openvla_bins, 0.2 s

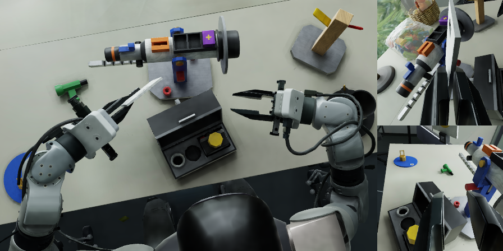R 89 -40 767, -97 -13 18, 14 -99 6, 21. L -101 -39 705, 66 -61 43, 60 78 19, 4. Camera 933, 0 -20 -98

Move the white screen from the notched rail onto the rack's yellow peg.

109 131 113 137 119 94 79 144 144 129 120 133 161 0
